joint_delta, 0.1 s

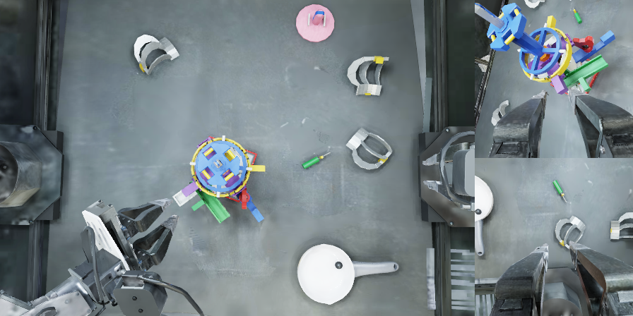R joints -2 -51 42 0 73 -1, 3 -276 240, 2 42 -91, 100 0 2, 22. L joints -36 -9 33 60 65 -65, -59 109 213, 50 -63 -59, -85 -21 -49, 21. Camera -4 6 721, 6 0 -100, 0 -100 0

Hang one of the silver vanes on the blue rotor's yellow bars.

R500500500500500500501 L457490519460498640499
